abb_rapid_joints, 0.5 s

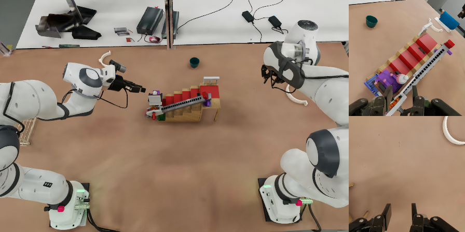R joints -43 -17 45 -132 15 118 17, 472 -482 286, 0 0 -100, -40 -92 0, 36. L joints -11 -3 -21 -137 -81 143 75, 461 148 270, 15 -77 -62, -69 -53 49, 36. Camera -157 -10 1206, 44 0 -90, -2 -100 -1
T_ROB_R: MoveAbsJ [-43.5,-17.5,45.1,-132.2,15.0,118.5,17.0], vmax, fine, tool0;
T_ROB_R: g_MoveTo 36.2;
T_ROB_L: MoveAbsJ [-11.2,-3.3,-20.9,-137.2,-80.5,143.0,74.9], vmax, fine, tool0;
T_ROB_L: g_MoveTo 35.7;

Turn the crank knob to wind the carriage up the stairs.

T_ROB_R: g_MoveTo 35.7;
T_ROB_L: MoveAbsJ [-14.2,-14.3,-31.0,-145.9,-65.9,156.4,29.8], vmax, fine, tool0;
T_ROB_L: g_MoveTo 35.6;
